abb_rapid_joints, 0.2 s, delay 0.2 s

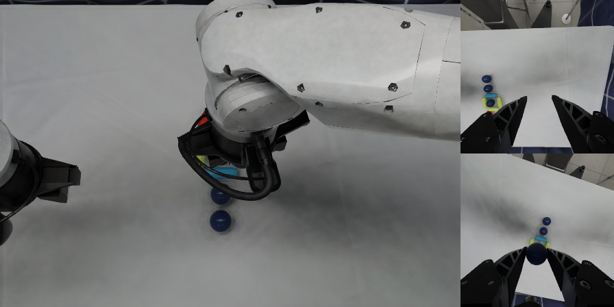R joints 27 -68 -30 -103 6 -32 62, 361 -14 196, -1 0 -100, -26 96 0, 34. L joints -26 -17 28 -126 3 -39 -80, 306 238 196, 0 0 -100, 0 100 0, 45. Camera 148 -4 847, 31 1 -95, 0 -100 -1
T_ROB_R: MoveAbsJ [27.4,-68.3,-29.9,-103.1,6.4,-32.0,61.7], vmax, fine, tool0;
T_ROB_R: g_MoveTo 34.1;
T_ROB_L: MoveAbsJ [-25.5,-16.8,27.7,-125.6,3.5,-39.5,-80.2], vmax, fine, tool0;
T_ROB_L: g_MoveTo 44.6;

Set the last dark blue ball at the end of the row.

T_ROB_R: MoveAbsJ [24.1,-69.8,-31.1,-107.8,2.7,-24.5,59.0], vmax, fine, tool0;
T_ROB_R: g_MoveTo 23.1;
T_ROB_L: g_MoveTo 44.0;
